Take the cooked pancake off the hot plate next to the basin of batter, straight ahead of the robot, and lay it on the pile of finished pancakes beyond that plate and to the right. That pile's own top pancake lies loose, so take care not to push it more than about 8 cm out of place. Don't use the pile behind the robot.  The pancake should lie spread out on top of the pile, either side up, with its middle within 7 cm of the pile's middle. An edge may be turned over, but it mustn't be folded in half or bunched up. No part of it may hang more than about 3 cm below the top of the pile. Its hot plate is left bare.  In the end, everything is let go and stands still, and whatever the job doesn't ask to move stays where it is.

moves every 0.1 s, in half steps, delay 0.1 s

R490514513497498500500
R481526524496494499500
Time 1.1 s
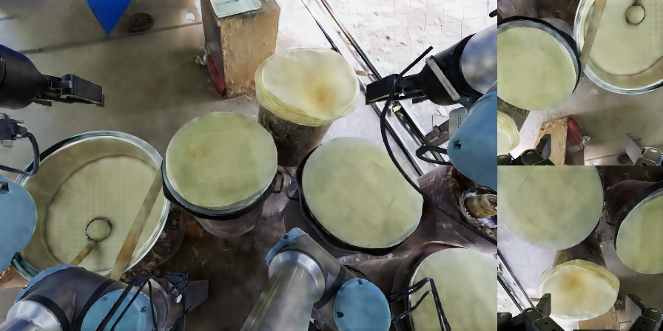C564 R567587327497588547400500494088 L422587323501588547400501500088

R464550546493490499494
R452568562490484499494
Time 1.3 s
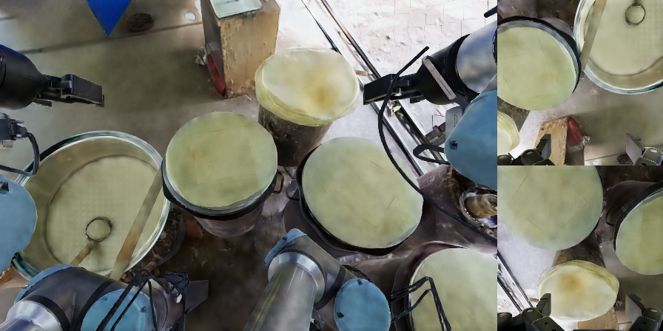C564 R566589329497589546400500493088 L422587323501588547400501500088

R436590580487480499489
R425604591484476498489
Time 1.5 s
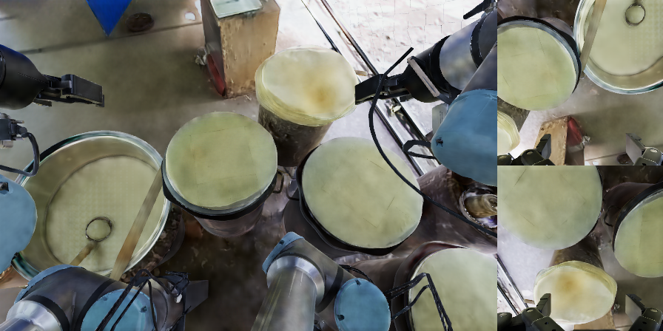C564 R564592332496590544400500491087 L422587323501588547400501500088

R417616599482474498486
R413622603482472498490
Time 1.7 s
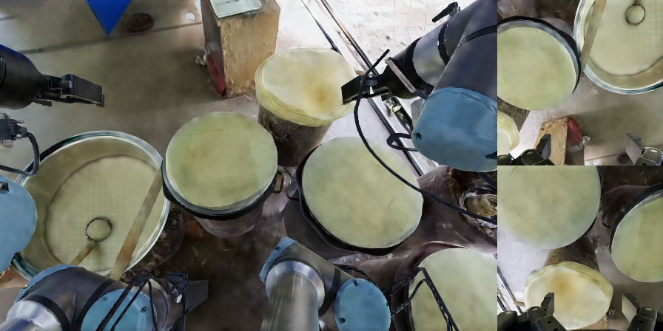C564 R559598337494591541401500486081 L422587323501588547400501500088

R412628601479472498486
R412630601479470498489
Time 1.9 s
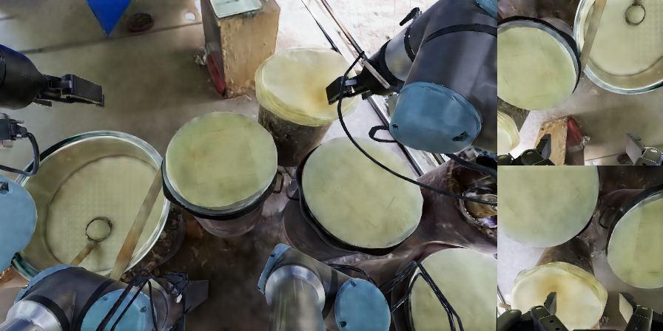C564 R554605343492593537402500480075 L422587323501588547400501500088

R412634598479468498485
R412634598479468498488
